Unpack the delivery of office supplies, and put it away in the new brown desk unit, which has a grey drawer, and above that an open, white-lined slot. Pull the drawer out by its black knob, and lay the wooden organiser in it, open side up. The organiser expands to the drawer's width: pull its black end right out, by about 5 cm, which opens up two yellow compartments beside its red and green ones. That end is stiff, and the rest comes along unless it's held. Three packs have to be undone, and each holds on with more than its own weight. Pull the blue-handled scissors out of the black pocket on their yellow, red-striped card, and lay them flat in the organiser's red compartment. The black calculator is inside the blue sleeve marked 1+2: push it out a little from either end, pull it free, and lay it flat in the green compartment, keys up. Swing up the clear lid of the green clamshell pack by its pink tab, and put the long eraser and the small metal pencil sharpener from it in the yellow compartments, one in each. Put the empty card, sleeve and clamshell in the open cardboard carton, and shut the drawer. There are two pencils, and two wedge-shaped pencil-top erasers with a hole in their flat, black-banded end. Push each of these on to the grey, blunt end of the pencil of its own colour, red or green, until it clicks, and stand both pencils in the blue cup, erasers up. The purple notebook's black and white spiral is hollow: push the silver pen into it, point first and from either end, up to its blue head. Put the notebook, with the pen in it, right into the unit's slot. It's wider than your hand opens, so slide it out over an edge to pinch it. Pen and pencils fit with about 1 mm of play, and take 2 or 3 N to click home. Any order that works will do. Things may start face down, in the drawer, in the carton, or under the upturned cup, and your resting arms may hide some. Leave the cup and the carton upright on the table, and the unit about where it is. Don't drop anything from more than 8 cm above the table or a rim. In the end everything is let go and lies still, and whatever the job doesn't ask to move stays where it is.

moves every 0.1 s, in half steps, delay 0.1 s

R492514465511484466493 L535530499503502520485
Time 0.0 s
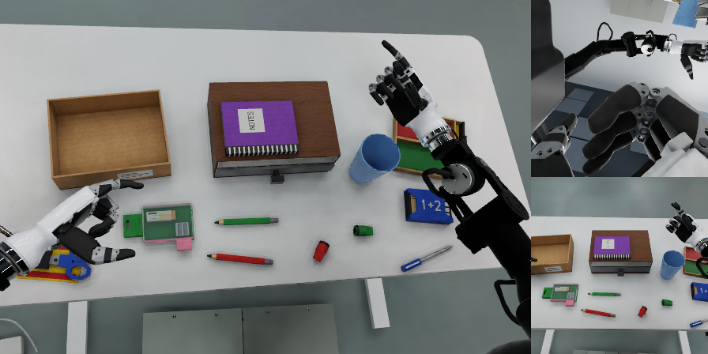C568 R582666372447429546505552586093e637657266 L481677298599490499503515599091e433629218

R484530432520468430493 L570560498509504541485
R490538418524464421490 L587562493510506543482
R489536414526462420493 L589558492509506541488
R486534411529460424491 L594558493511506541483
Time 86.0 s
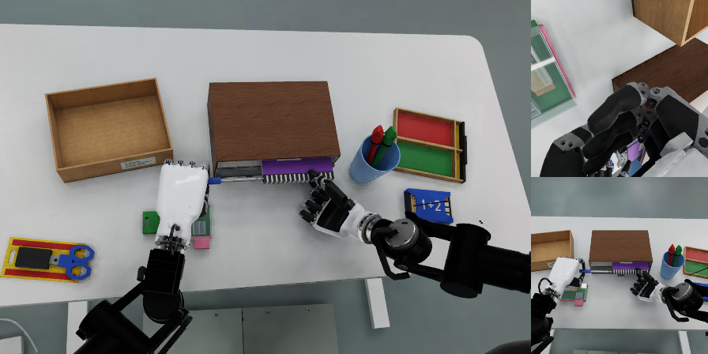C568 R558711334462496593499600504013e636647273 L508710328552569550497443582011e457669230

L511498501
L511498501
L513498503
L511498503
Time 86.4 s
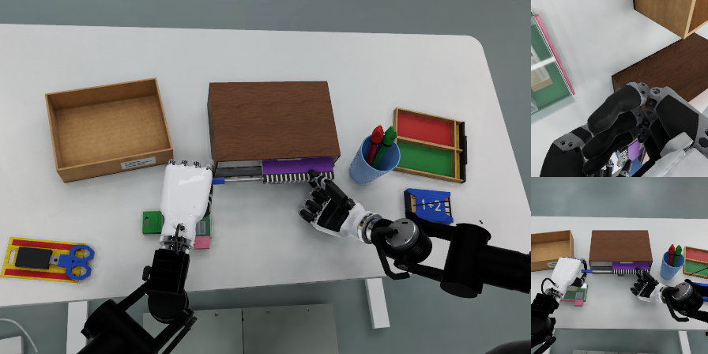C568 R558711334462496593499600504013e636647273 L510710328552569550497443582011e458669230

L511498503
L511498503
L511498501
L506498500
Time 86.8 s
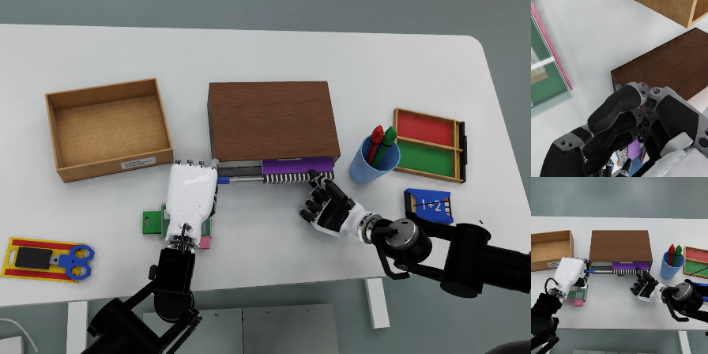C568 R558711334462496593499600504013e636647273 L511710328552569550497443582011e459670231

hold
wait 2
L515500502499502498492
L528500505
L535500505498500499492
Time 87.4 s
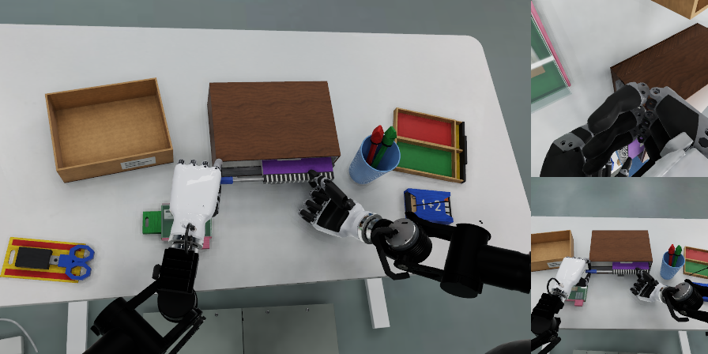C568 R558711334462496593499600504013e636647273 L514710328553569549497443582011e460671232

L535498505496500499492
L532498504
L528496503
L521498502498500499492
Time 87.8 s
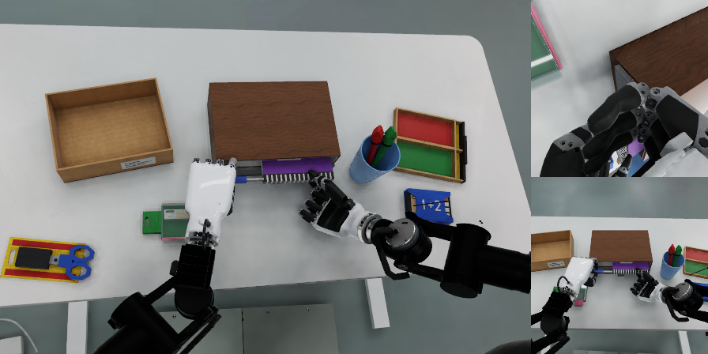C568 R558711334462496593499600504013e636647273 L520710329553570548497445583011e463672234

L513498501
L511498501
L513500501
L515498502
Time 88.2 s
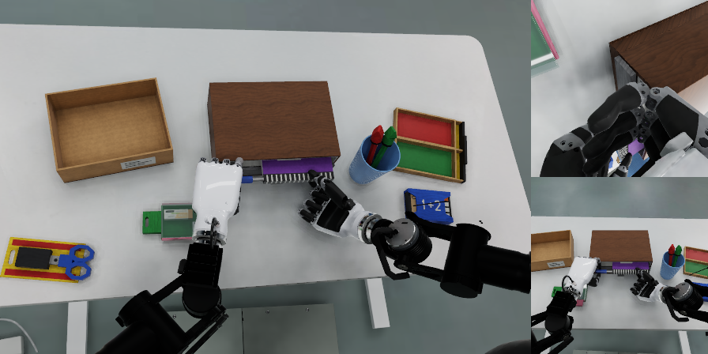C568 R558711334462496593499600504013e636647273 L523710329553570547497446584011e465673235

L513498503498500501492
L513500503
L511498501
L506500500
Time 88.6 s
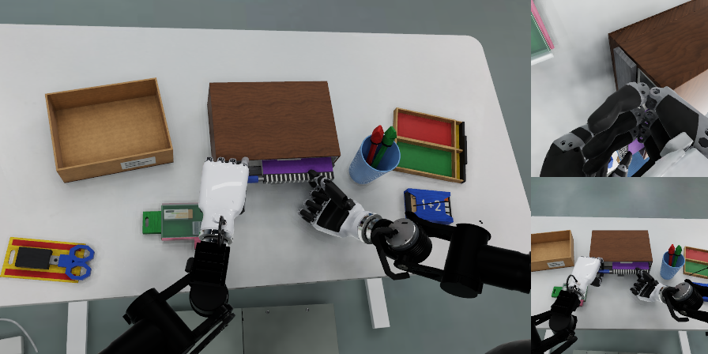C568 R558711334462496593499600504013e636647273 L525710330553571547497447585011e467673235

hold
hold
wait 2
L504500501
L509500502
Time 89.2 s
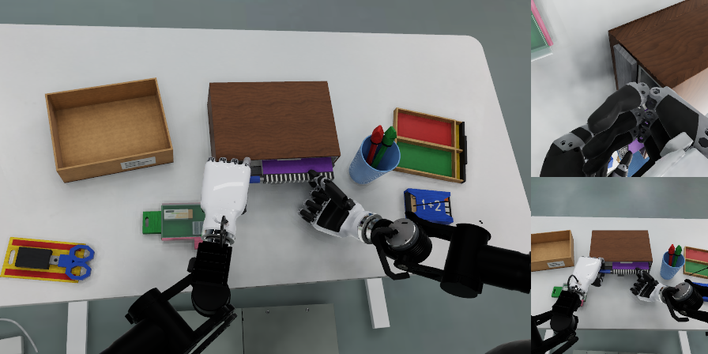C568 R558711334462496593499600504013e636647273 L526710330553571547497447585011e467674236

L511498501
L511498501
L511500501
L511500501
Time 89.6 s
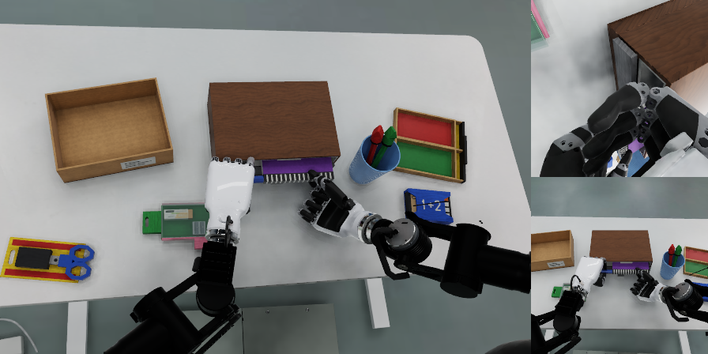C568 R558711334462496593499600504013e636647273 L528710330552571547496447585011e469674236

L513498501
L516498500
R497498497 L500500500500500500492
R495498495 L500500500
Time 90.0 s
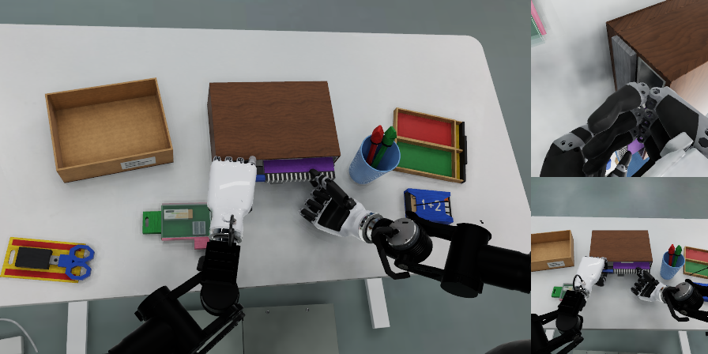C568 R558711334463496593500600505013e636647273 L528710330552571547496447584011e469674237

R495500495
R495500497
R495498497
R495500497498498501522 L502500499500500500523
R495500497498498501522 L502500499500500500523
R498498499500500500512 L502500499500500500513
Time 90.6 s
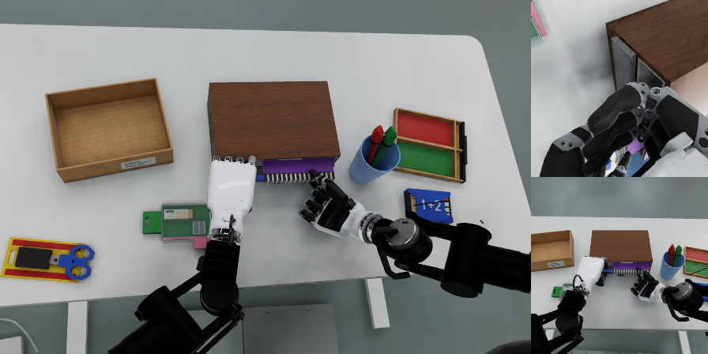C568 R557711333461496592499600503023e636647273 L528710330552571547496447584023e469674237

R508500506
R505500503
R505502503
R505500503
R513496478 L471490491
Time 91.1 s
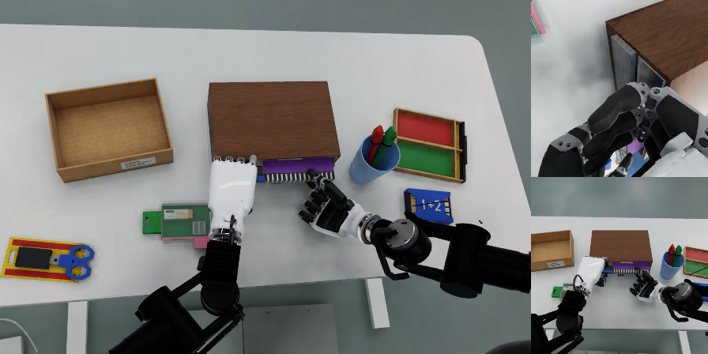C568 R558710333462496592499600504024e638646272 L528709330552571547496446584024e466673236

R522492452 L443478482
R516458458489506520510 L441456483499522527508
R509424479481514536510 L459436486500546552508
R501400498478520548515 L464428497505556563510
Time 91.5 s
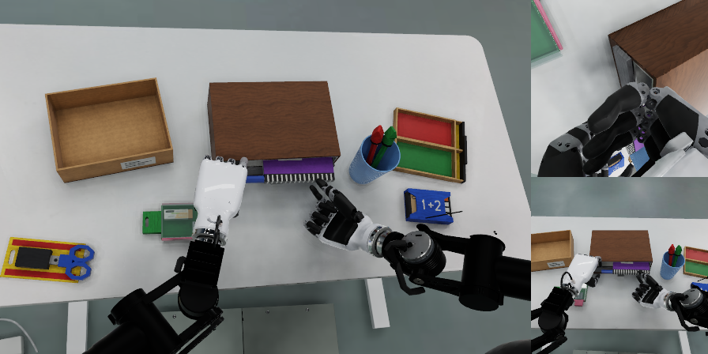C568 R560699327470499595481598495034e645644269 L521700326544583535528451582030e455662238

R496400501473520555513 L464442497504558569508
R492414510471524562519 L466466499505560571509
R490432515468526567515 L469482502507560571507
R484470519466526567519 L469514502506560569506e491404558
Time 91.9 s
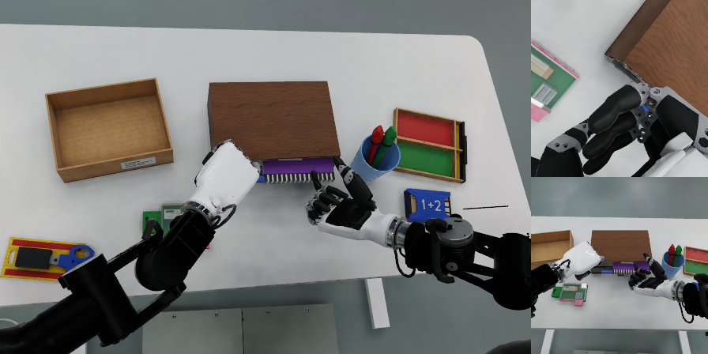C568 R558683329483509598442580483052e649645265 L518697323515596523576474560037e447645247

R483498523466528567515 L472534503506560569505e514382581
R483540521466528567517 L481502522509532539500
R483568521466526567513 L500460539512508507500
R488598516466524559507 L503486510
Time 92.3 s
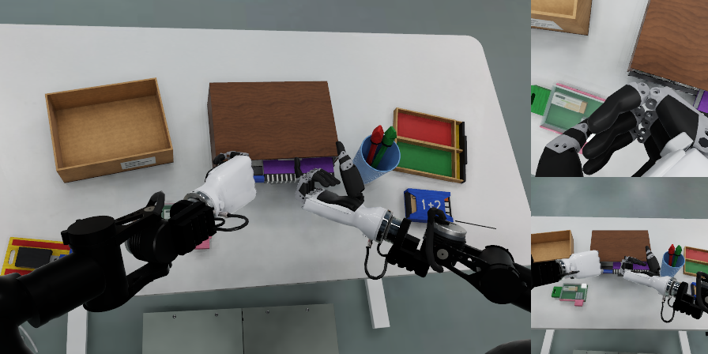C568 R555688334494527596408536484072e645657261 L516701323492597525593498537039e448631256

R489606511471522553500 Le506474513
R491600513478516539500 Le509468516
R495590518483512528500 L502482514
R495548512492506515500
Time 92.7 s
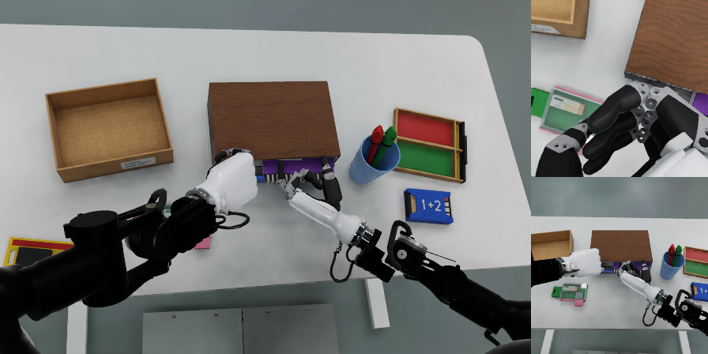C568 R553708338494540591400503493073e634670256 L516701324492596525593498537039e448628258

R499520502 L495506497
R501514498 L496504499
R503514497
R504514499
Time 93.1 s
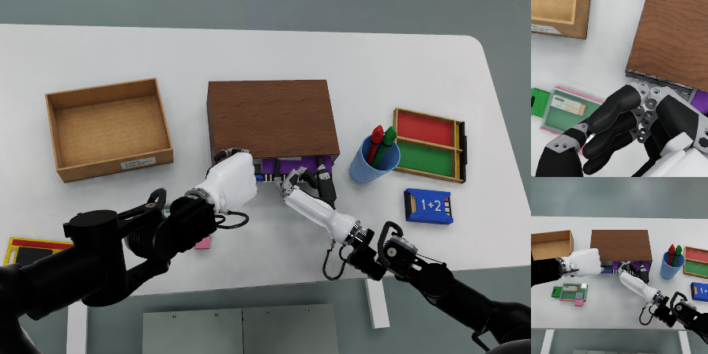C568 R553708338494540591400501493073e631671256 L516701323492597525593498537039e448627258

R504514499
R503514497
R503514497
R503514503
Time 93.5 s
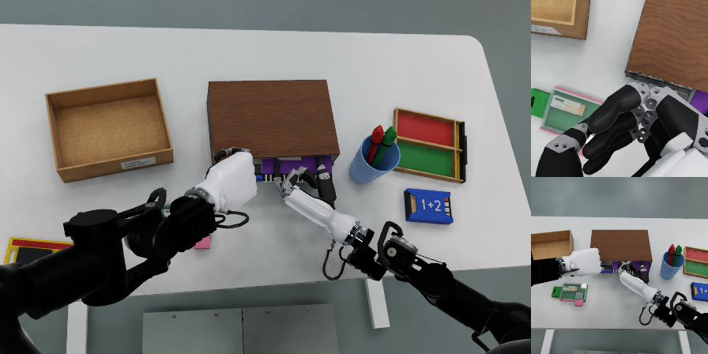C568 R553708338494540591400501493073e631671256 L516701323492597525593498537039e448627258

R503514510
R503514512
R505514511
R507514511
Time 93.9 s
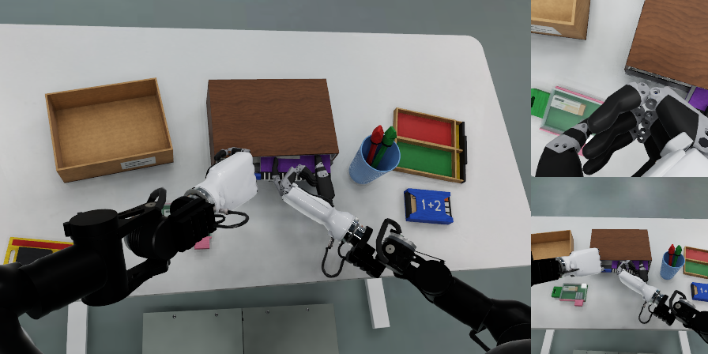C568 R552708340493540591400501492073e630671257 L516701323492597525593498537039e448627258

R508514508
R510514506
R509514504
R509514504
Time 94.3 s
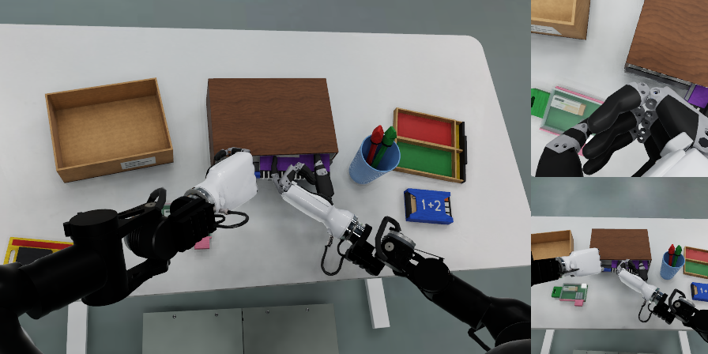C568 R551708340493540591400501492073e629671257 L516701323492597525593498537039e448627258

R509516504
R509514504
R509514504
R509514504
R507510502484502496500
R504504501472500495500
R503498495470498496500
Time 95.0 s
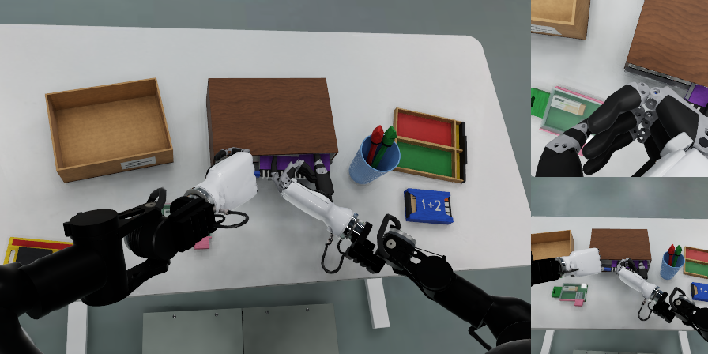C568 R551708341493549587400501492073e631670258 L516701323492597525593498537039e448627258

R500492494472498497500
R501490481485500498500
R502488470
R503494458
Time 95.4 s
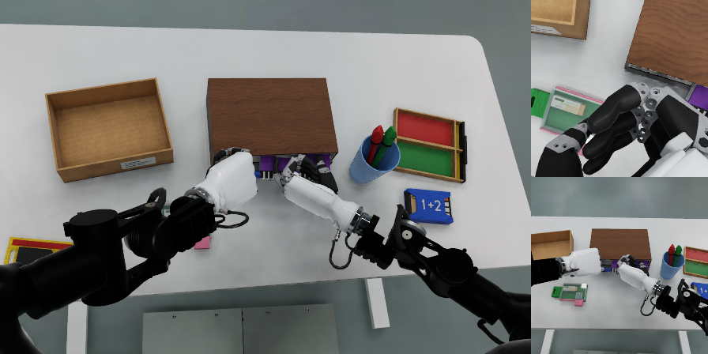C568 R552706337494560580400501492073e635668257 L516701323492597525593498537039e448627258

R505500457e518516466
R504504460e514516467
R502504479
R502506483506500500500
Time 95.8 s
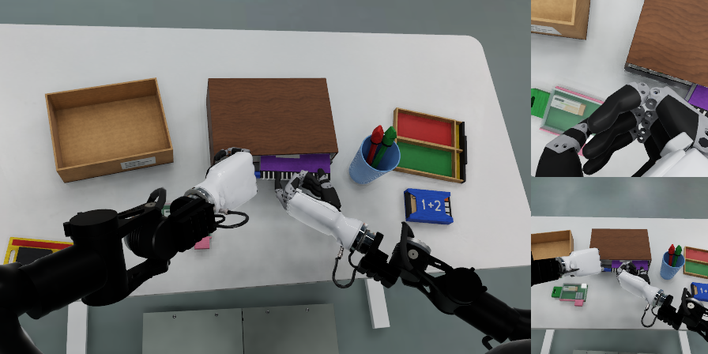C568 R553706330494560580400501492073e638670252 L516701323492597525593498537039e448627258

R504508482510500499500
R501512479508500500500
R500506485508500500500
R501510487513500501500
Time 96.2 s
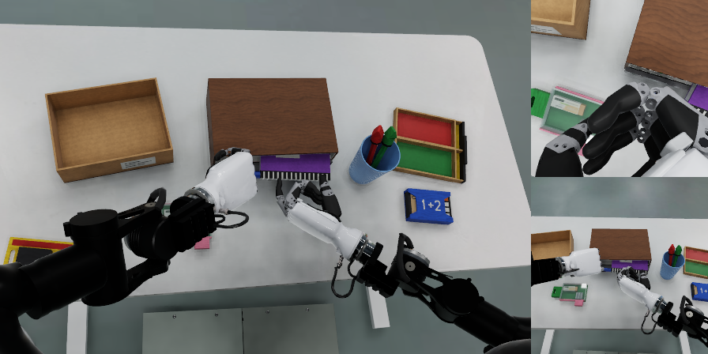C568 R553707328494554584400502492073e638672250 L516701323492597525593498537039e448627258

R502514491517500502500
R502522491518500499500
R500518494515500500500
R498512494
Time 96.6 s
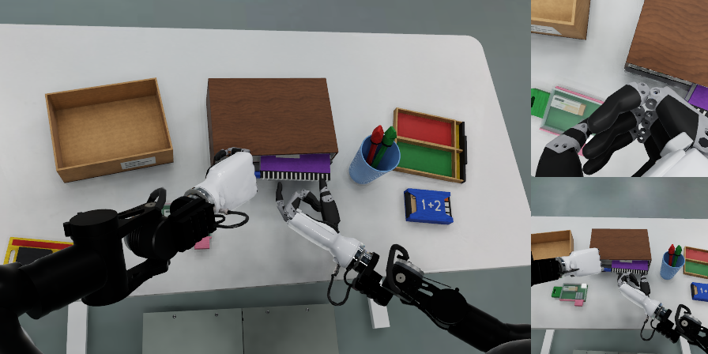C568 R554710327494542591400502493073e637674248 L516701323492597525593498537039e448627258

R499504496
hold
hold
R497500503
R496500509
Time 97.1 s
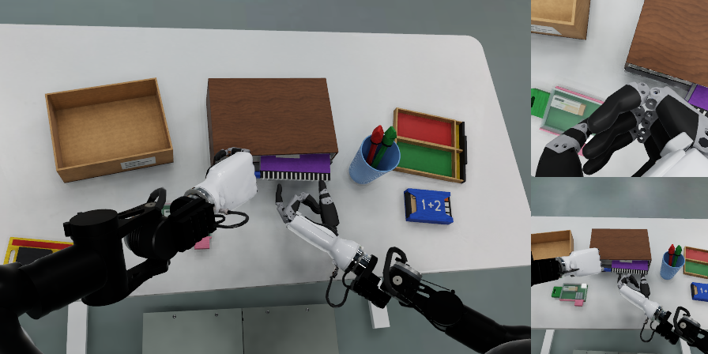C568 R554710327494542591400502493073e636674248 L516701323492597525593498537039e448627258

R497500511
R497498513
R498498515
R497498513
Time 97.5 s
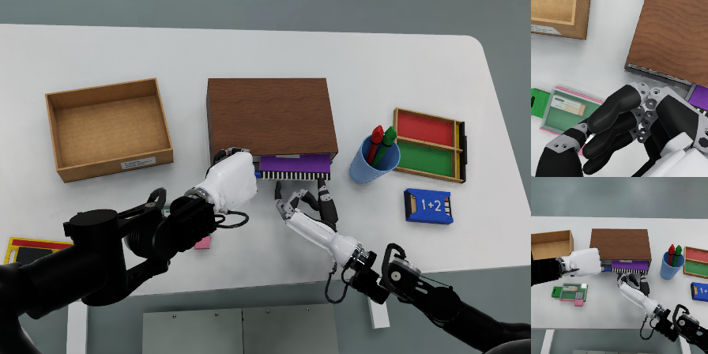C568 R554710329494542591400502493073e635674249 L516701323492597525593498537039e448627258

R497500513
R497500513
R500500500
R500500500
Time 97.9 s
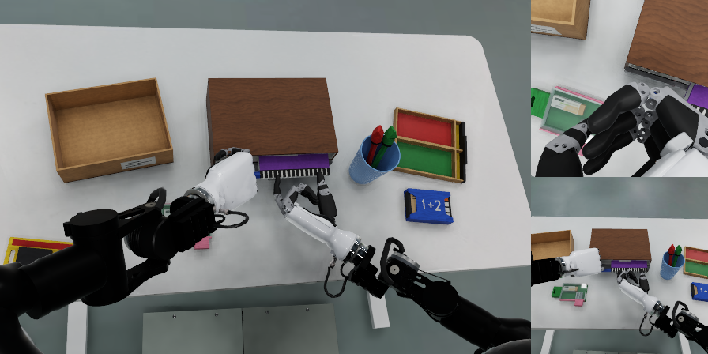C568 R553710331494542591400502493073e634674250 L516701323492597525593498537039e448627258

hold
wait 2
R500502500
R499506498
R499504504
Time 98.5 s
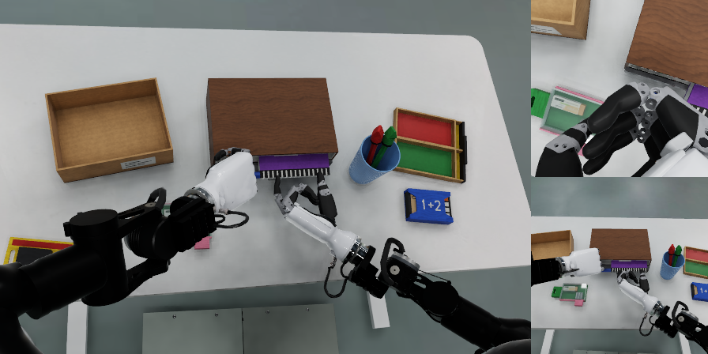C568 R553710331494542591400502493073e634674250 L516701323492597525593498537039e448627258

R498504509
R501506510
R500500500
R500500500500500500500
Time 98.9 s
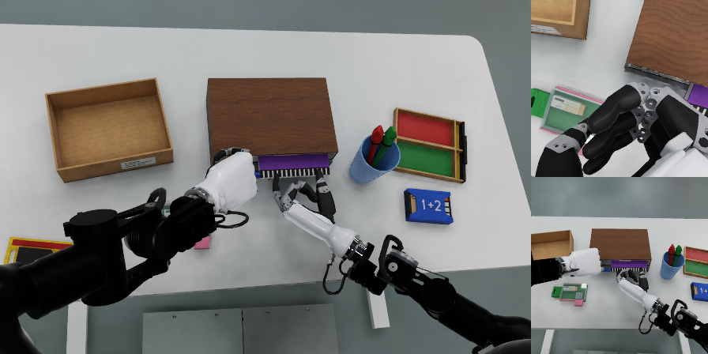C568 R552709332494542591400502492074e633674251 L516701323492597525593498537039e448627258

hold
hold
hold
hold
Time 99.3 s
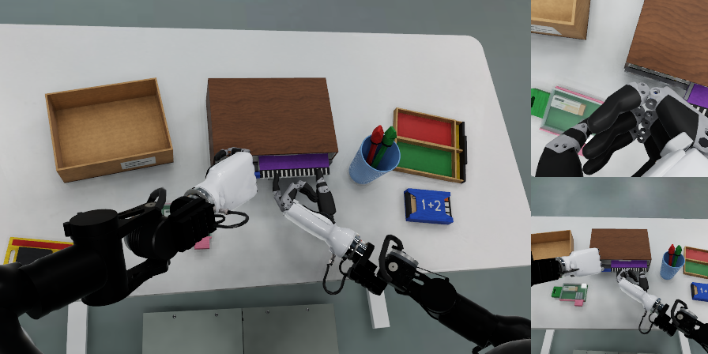C568 R553709332494541591400501492074e633674251 L516701323492597525593498537039e448627258

R500500494
R501498487
R502498483
R501500489
R502506493492502500500
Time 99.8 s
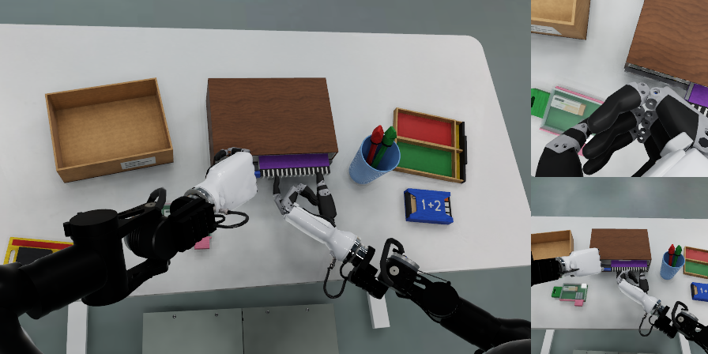C568 R553710330494543590400501493074e634674250 L516701323492597525593498537039e448627258

R500512494481506499500
R500508494481506499500
R499500496492502500500
hold
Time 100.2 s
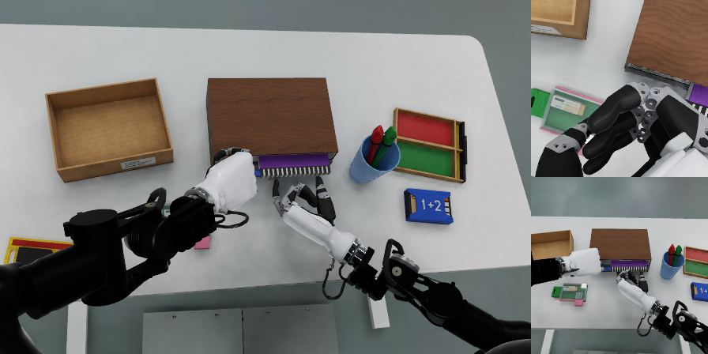C568 R553711329497551586400502495074e635674249 L516701323492597525593498537039e448627258

hold
hold
R499500504
R499500511
R499498513
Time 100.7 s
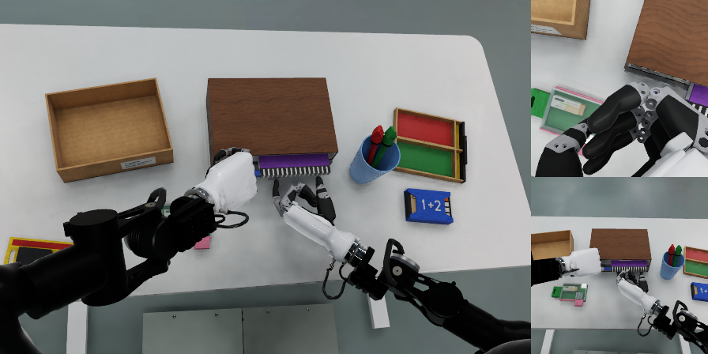C568 R553711330497551586400502495074e635674250 L516701323492597525593498537039e448627258

R497496513
R497498513
R499496513
R499496513
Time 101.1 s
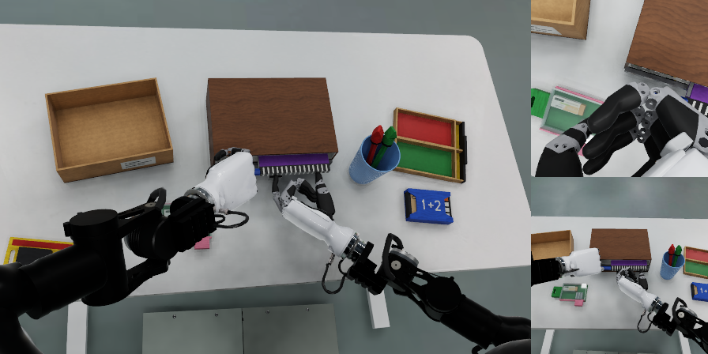C568 R553711332497551586400502495074e633674251 L516701323492597525593498537039e448627258

R498498515
R497498513
R497496513
R498496515
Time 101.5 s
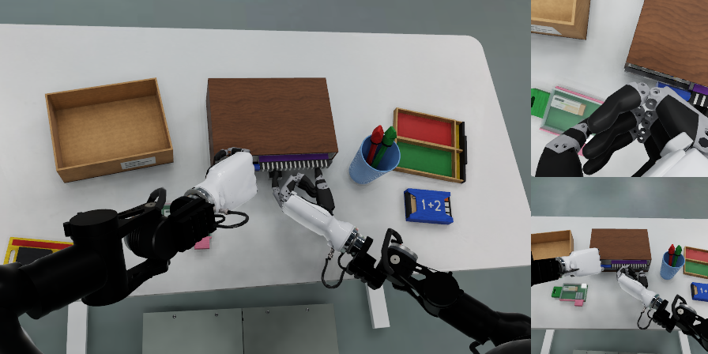C568 R552711334497551586400502495074e632673252 L516701323492597525593498537039e448627258

R497496513502500501500
R497496513
R497496513504500501500
R497494513
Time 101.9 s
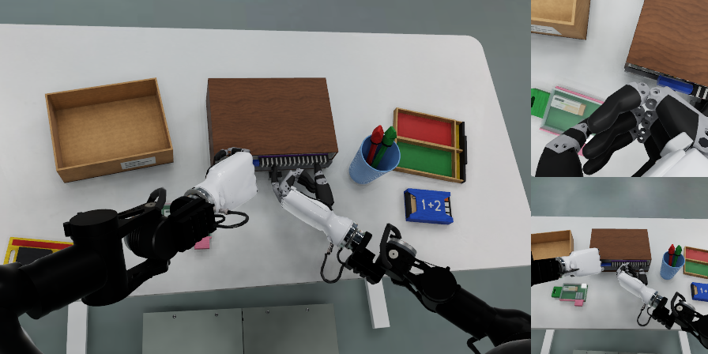C568 R552711337497550587400501495074e631673254 L516701323492597525593498537039e448627258

R497496513504500501500
R497496513
R497496511
R497496513
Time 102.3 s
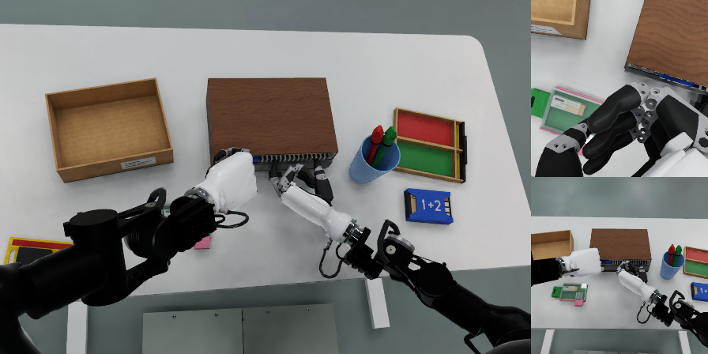C568 R552711339496549587400501495074e629673255 L516701323492597525593498537039e448627258

R498496515502500501500
R497496513
R497498511
R497496513504500499500
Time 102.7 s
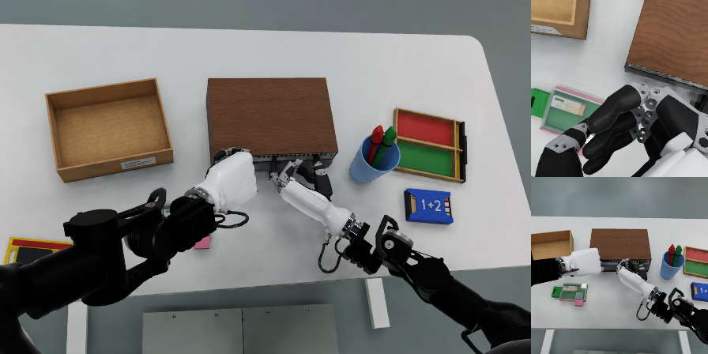C568 R552711341496548588400500495074e628673256 L516701323492597525593498537039e448627258

R497496513
R498498507
hold
hold
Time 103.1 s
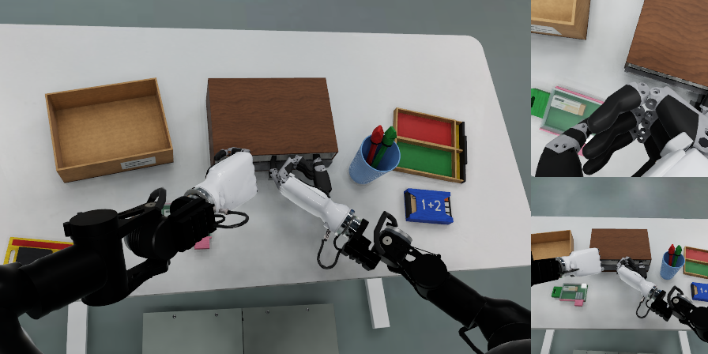C568 R552711343497547588400501496074e627673257 L516701323492597525593498537039e448627258

hold
hold
R502494470
R505492441
R520468443520488482500
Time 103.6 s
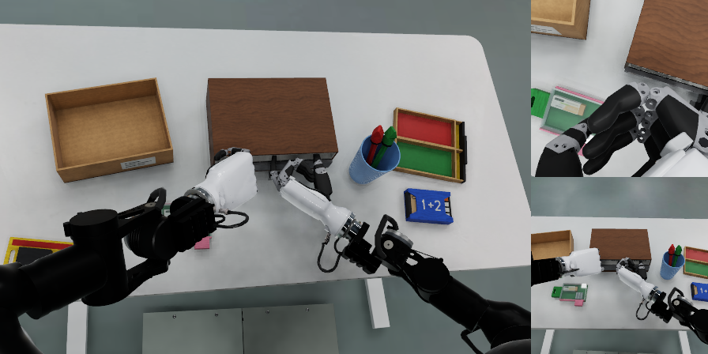C568 R552708336496543590400503494074e633670255 L516701323492597525593498537039e449626259

R531440462542480464500 Le510476514
R548424485555480452494 L537504507500508500500e532478535
R551420490562480446494 L582492526506520498500
R558424501563484443493 L597506515500524500500
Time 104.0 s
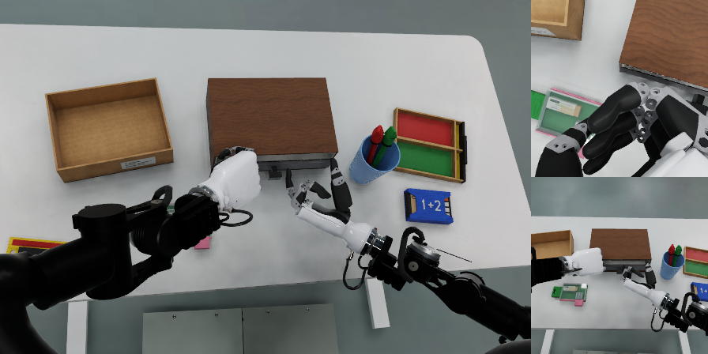C568 R559694332491511599408537487073e644663254 L522701326494596526595498532039e454625263

R561432504563486443495 L594510510498522501500
R565436509562488440494 L592514517499524498496e576492550
R567442511562492438500 L587522522500528500500e586492549
R569446517562494438494e542438488 L559522540502522501500
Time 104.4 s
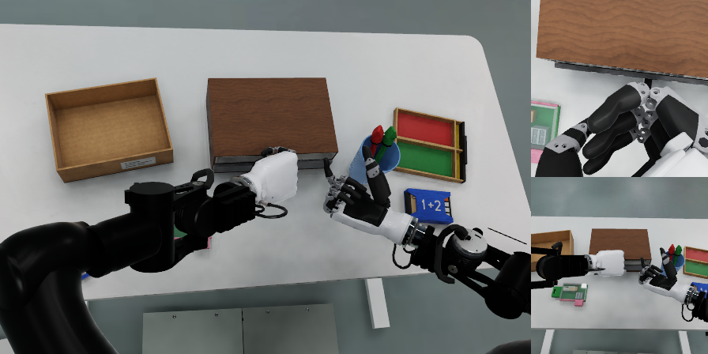C568 R573680333474468591439579511062e657648255 L541705330498597526599498513039e467628272

R571454518558494439500 L527538540500514500500
R574458521555496437494 L504532522500506500500
R574462521556496433500 L502516501e525488510
R577468525554496431494 L501506496e522474511
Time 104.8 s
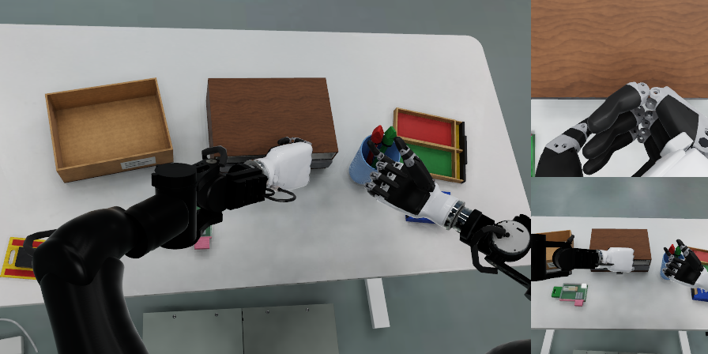C568 R585673336453452574475588541055e662637252 L542711333499597525600498509039e474629275

R578474527552496432500 L506490507
R581482532550494431494 L501496504
R582486534547494429500
R584494535544494426493
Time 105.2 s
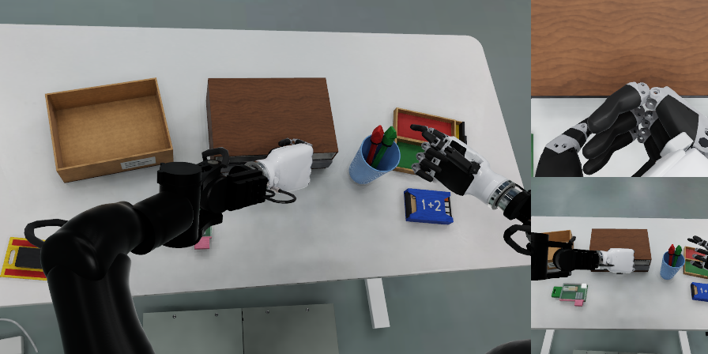C568 R603670343422464551518565574044e665628250 L543710334500596526600498509039e476627276

R582500534542492424495 Le514482507
R580510536537490424493 Le516482506
R577518539535488422495 L507490504
R573530538529486422492
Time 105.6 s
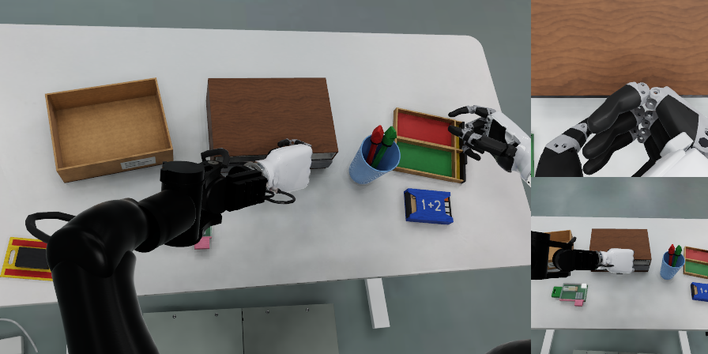C568 R617673349408499539537529588035e665624251 L544709334500596527600497508039e477625277

R566542536522482421494 L496504499
R555558535516478421495 L496504499
R547568535513476420500
R529584530506472424500
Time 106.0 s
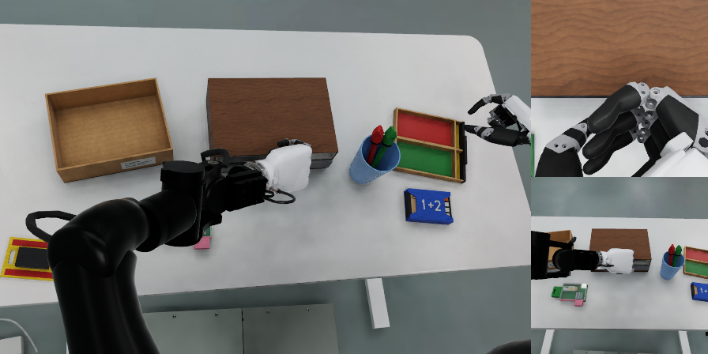C568 R631688356421555525526493596026e659625259 L543710334500596526600498509039e478625277

R517596524499470426500
R500604516492470434500 Le509490504
R489604513490470439500 Le509490504
R483600507490476455500 L504496501
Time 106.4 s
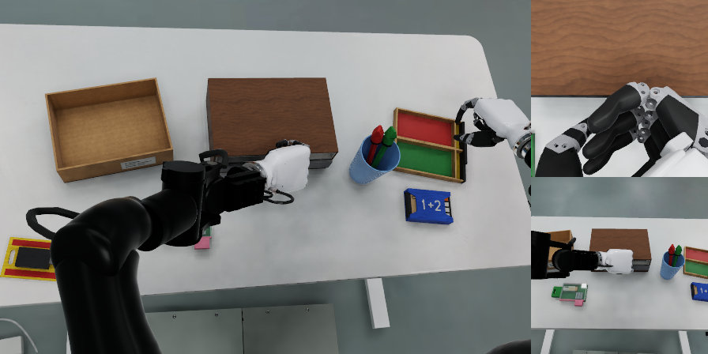C568 R634707359449586509503491600026e651629268 L543710334500596526600498509039e479624277

R480592503492484469500e446558529
R491558496494492485500 L496504499
R493522496 L498502499
hold
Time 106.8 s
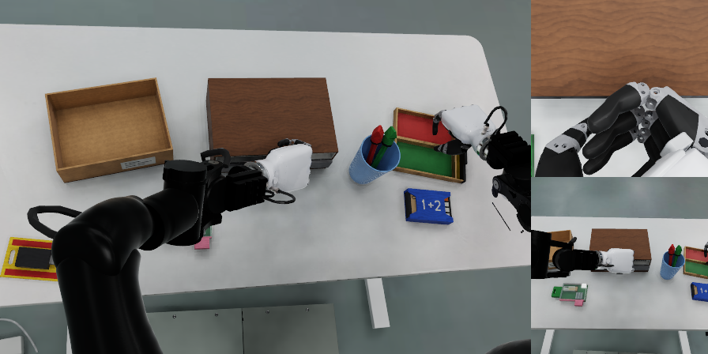C568 R631718360461592503494494600025e643636273 L543710334500596526600498509039e479624277

R499502496
R499502496
hold
hold
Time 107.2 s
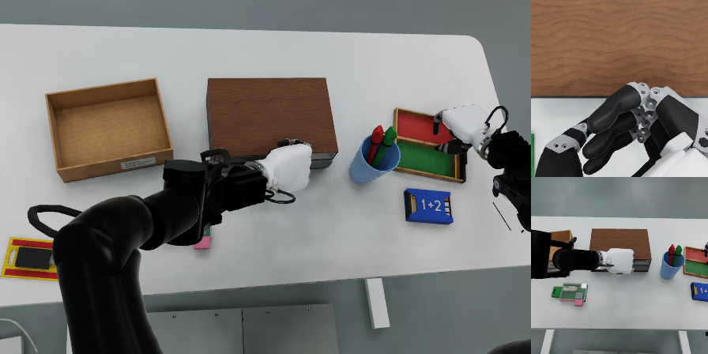C568 R631719360460592503494495600025e643637273 L543710334500596527600498509039e479625277

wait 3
R500510500 L498512501
R498518501 L498522501
R498518501 L498526499
R498514501500498500500 L499520498
R499512502 L499516498
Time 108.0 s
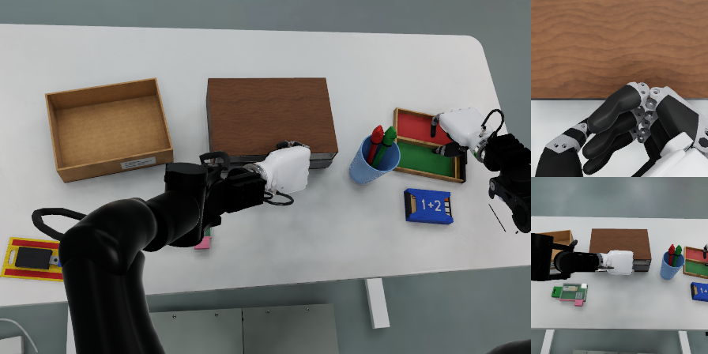C568 R631722360460592502494495600025e641639273 L543713334500596526600498509039e480627277

R499512502 L498516499
R499512502 L498516499
R501506502 L498510499
L499504498
